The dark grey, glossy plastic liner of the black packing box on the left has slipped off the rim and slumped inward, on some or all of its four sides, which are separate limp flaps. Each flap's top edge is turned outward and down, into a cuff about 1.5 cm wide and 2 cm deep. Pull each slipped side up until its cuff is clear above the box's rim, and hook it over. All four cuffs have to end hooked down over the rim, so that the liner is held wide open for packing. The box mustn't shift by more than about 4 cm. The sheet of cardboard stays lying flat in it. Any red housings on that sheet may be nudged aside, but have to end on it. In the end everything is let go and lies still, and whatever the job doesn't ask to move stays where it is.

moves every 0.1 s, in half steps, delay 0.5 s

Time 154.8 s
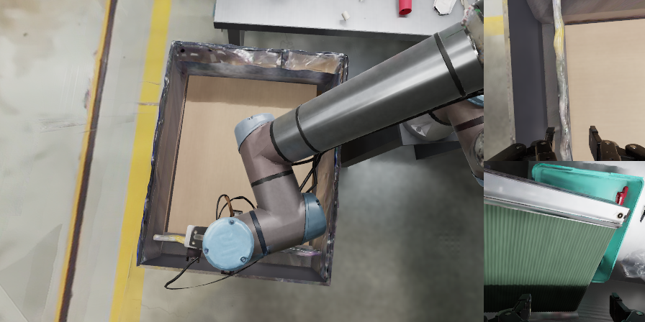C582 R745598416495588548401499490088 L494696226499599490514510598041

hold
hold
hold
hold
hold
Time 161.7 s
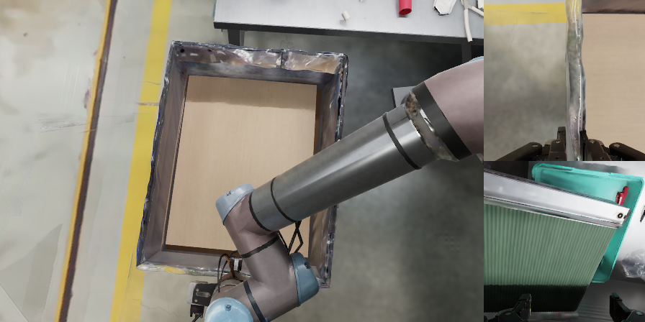C582 R745598416495588548401499490088 L493704204500600500512500599016

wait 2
L500500504500500500524
L500500504500500500524
L500500504500500500524
L500500504500500500524
L500482504500500500523
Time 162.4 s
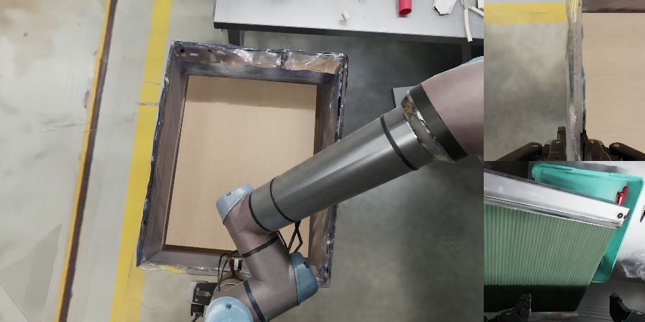C582 R745598416495588548401499490088 L493705204500600500512500599016

L502464504500500500507
L502418504
L500374502
L500340502
L500320502
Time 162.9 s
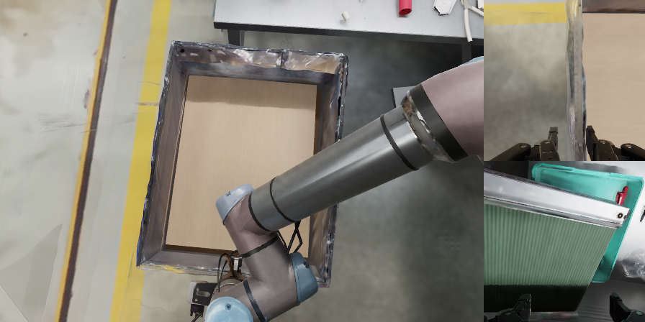C582 R745598416495588548401499490088 L493705204500600500512500599040

L502338502
L502360504
L502404504
L502440504
L502466504
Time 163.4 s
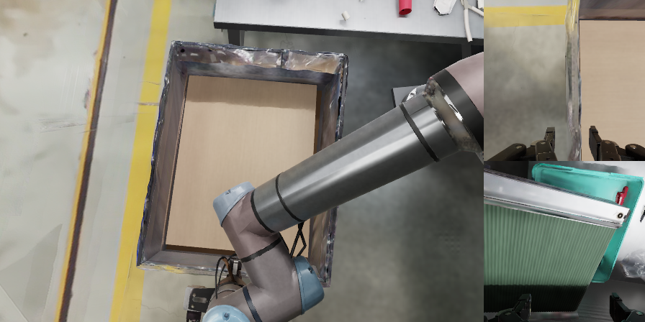C582 R745598416495588548401499490088 L493689204500600501512499599041

L502482502
L502492502
hold
hold
L500506502
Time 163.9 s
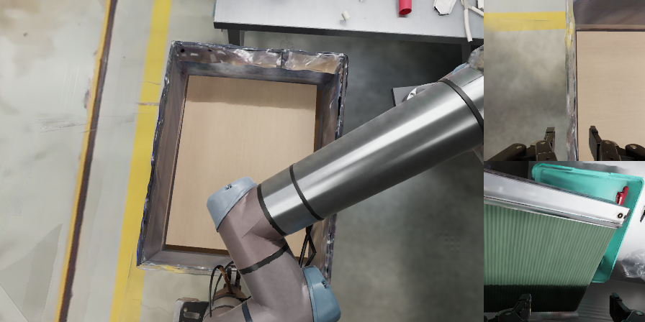C582 R745598416495588548401499490088 L493673204500600501512499599041

L500506500
L500506500
L500506500
L500504500
hold
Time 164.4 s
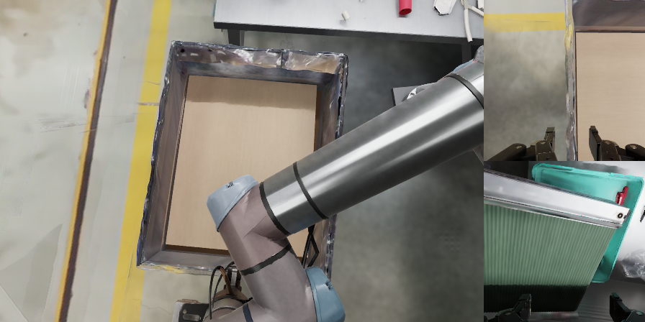C582 R745598416495588548401499490088 L493671205500600500512500599041

hold
hold
hold
hold
hold
hold
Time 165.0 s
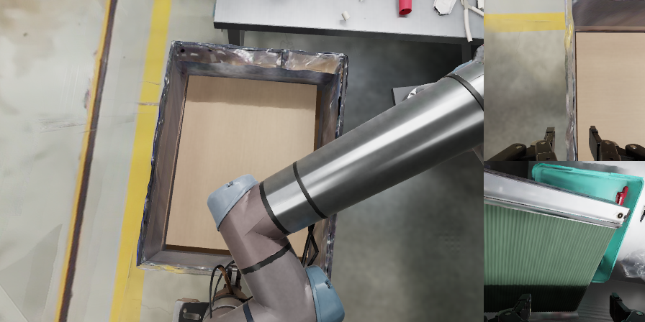C582 R745598416495588548401499490088 L493672205500600500512500599041

hold
hold
hold
hold
hold
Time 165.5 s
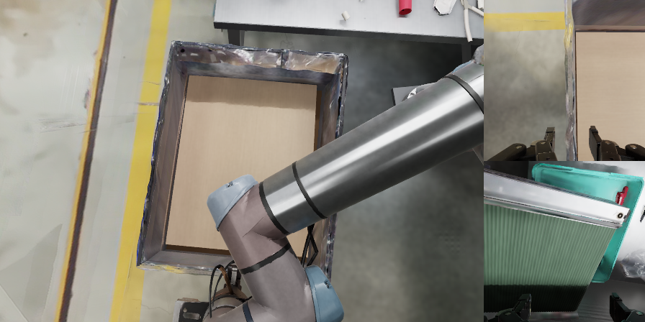C582 R745598416495588548401499490088 L493672205500600501512499599041

hold
hold
hold
hold
hold
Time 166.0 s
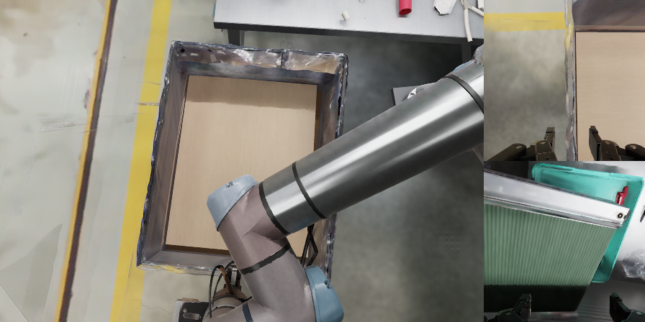C582 R745598416495588548401499490088 L493672205500600500512500599041

done
